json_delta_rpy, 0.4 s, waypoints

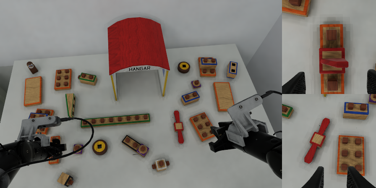R 234 -206 189, 59 22 -77, 34 -94 0, 25. L 267 306 75, 34 1 -94, 4 -100 0, 61. Camera 31 36 772, 50 -6 -86, -11 -99 0

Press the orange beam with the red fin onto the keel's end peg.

{"right": {"position": {"x": -0.1, "y": 0.0, "z": -0.2}, "grip": 0.28}, "left": {"position": {"x": 14.5, "y": 1.5, "z": -38.8}, "rotation": {"roll": 0.1, "pitch": 0.0, "yaw": -0.8}, "grip": 0.66}}
